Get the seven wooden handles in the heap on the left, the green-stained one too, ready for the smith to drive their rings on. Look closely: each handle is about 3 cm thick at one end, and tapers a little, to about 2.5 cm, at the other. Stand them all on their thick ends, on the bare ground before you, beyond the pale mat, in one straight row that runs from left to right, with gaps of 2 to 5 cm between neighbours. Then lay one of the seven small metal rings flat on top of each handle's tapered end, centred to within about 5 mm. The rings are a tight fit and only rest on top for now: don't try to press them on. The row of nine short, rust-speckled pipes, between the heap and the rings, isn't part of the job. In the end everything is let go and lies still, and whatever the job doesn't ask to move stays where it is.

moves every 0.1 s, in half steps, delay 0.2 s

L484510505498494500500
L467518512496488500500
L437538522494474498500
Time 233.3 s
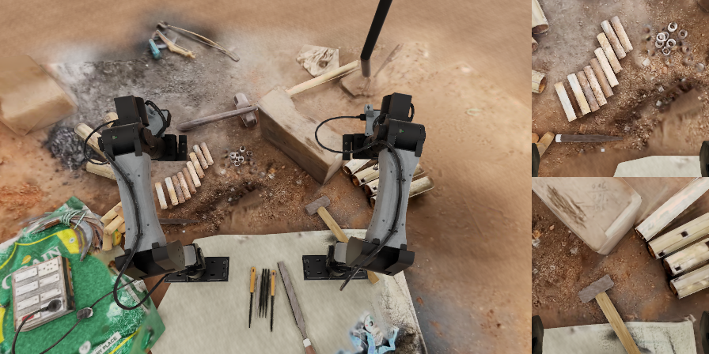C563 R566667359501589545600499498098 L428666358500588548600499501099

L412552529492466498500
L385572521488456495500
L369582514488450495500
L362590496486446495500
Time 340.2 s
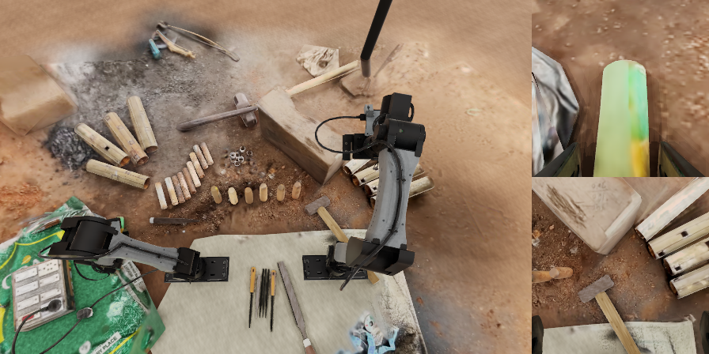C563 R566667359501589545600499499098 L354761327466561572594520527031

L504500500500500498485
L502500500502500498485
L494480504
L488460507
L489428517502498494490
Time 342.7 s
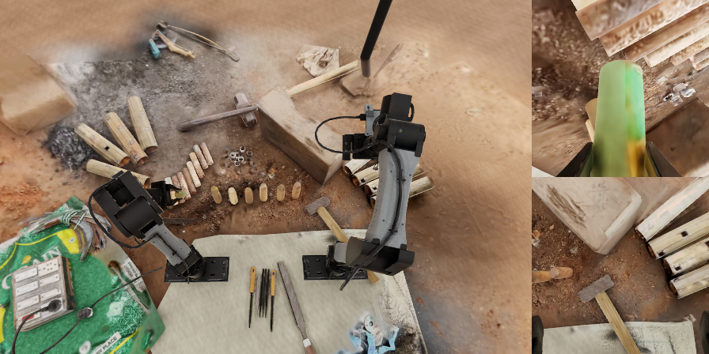C563 R566667359501589545600499499098 L420739356553576536481469593031

L554538509451462477490
L534550508467472486490
L524550501478482493490
L510530499488488497490
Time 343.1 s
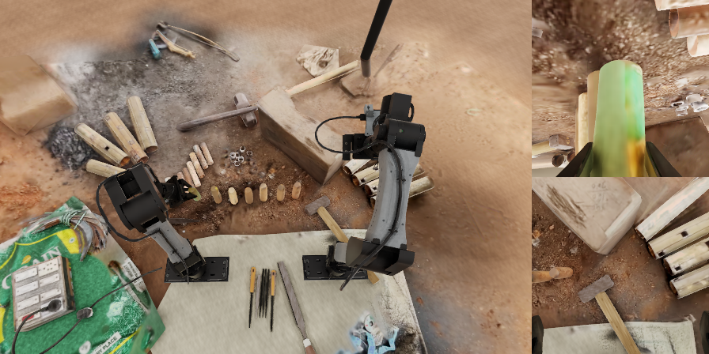C563 R566667359501589545600499499098 L431743358559577526463496593031

L504514498492494498490
L498504498496496500490
hold
hold
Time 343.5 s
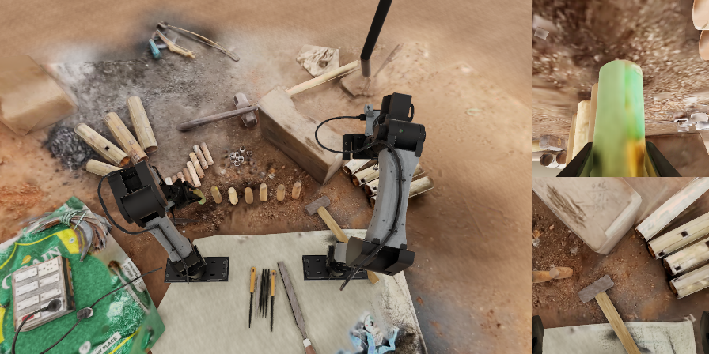C563 R566667359501589545600499499098 L432747358559577525459501591031

hold
L498512502496496502490
L498522502494494502490
L500524498494494500490
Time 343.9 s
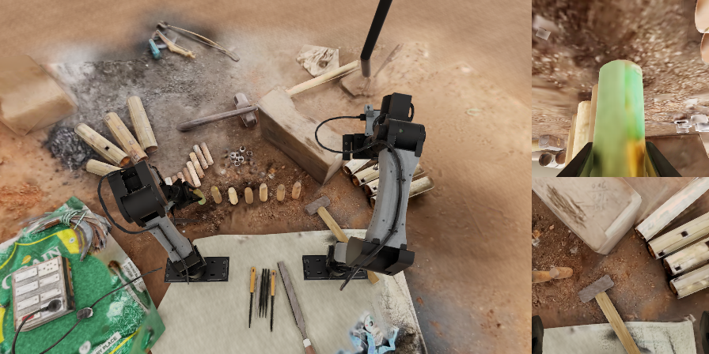C563 R566667359501589545600499499098 L432747358558577526458501591031

L502522494494496500490
L502518496
L502518496
L502512496
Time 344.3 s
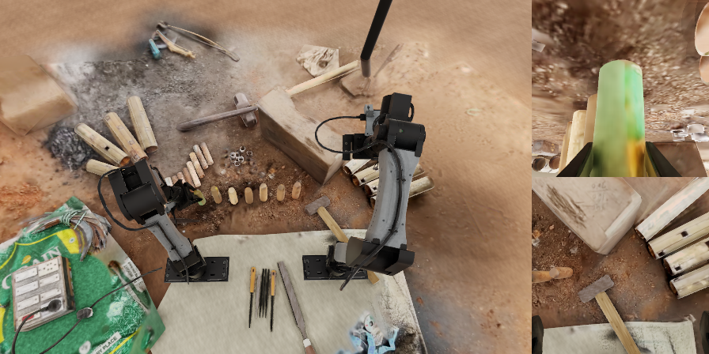C563 R566667359501589545600499499098 L432751358557578526456503590031

L502508496
L502508496
L502508496
L502508496
L502508494
L502508496
L502508496
L502506496
L502506494
L502506496
L502506494
L502506496
L502508494498500500524
L502508494498500500524
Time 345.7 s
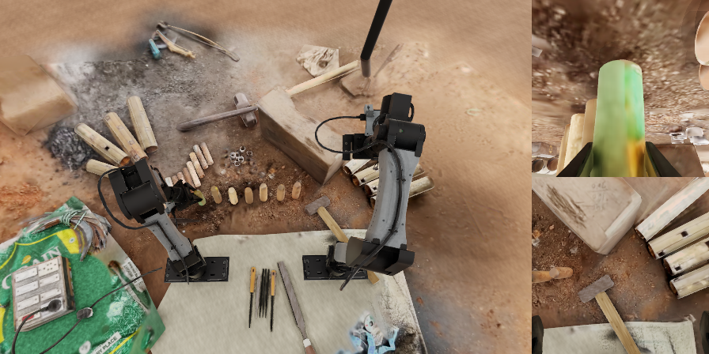C563 R566667359501589545600499499098 L432751358557578526455503589031

L504504494498500498516
L500496502
L498494504
L498494504
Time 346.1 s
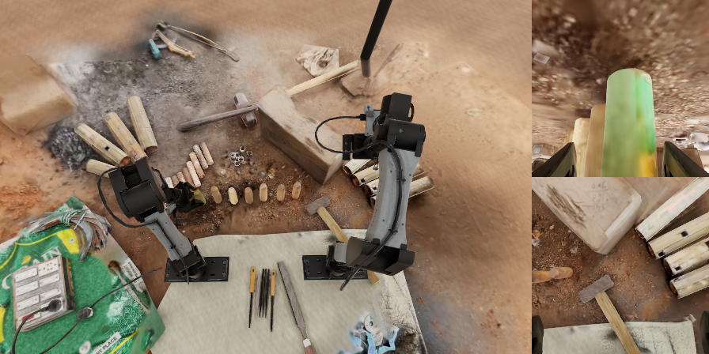C563 R566667359501589545600499499098 L432753357558578525455505589054

L484478499
L472464494
L454436497506502504500
L434410506513506511500
L438406532525526524500
L451418551530546534500
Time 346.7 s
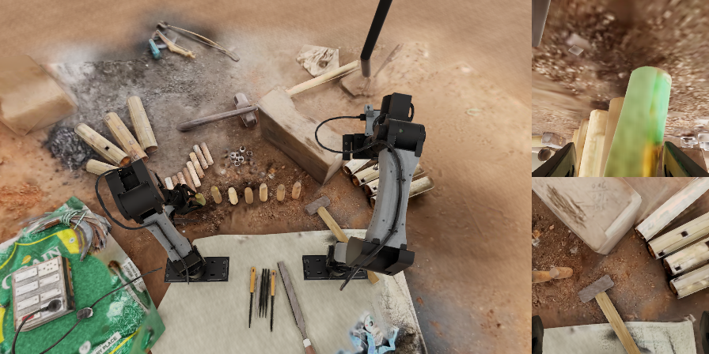C563 R566667359501589545600499499098 L430746353561577520456513589054

L472438566532566542500
L486450573531580548500
L499464580531586548500
L505480578527588548500
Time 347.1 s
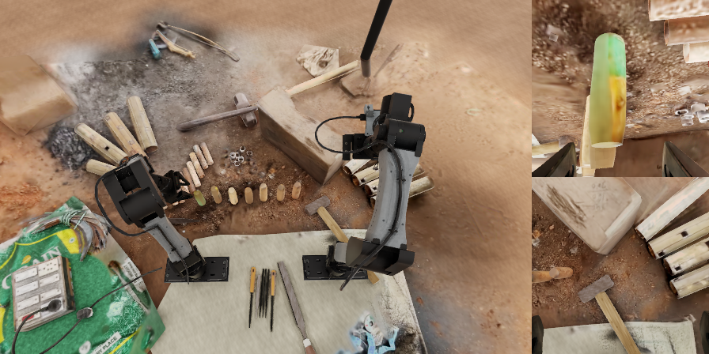C563 R566667359501589545600499499098 L425735362553584515481495598054

L516494575523588545500
L522496575523588545500
L529496580523588543500
L535496580523588543500
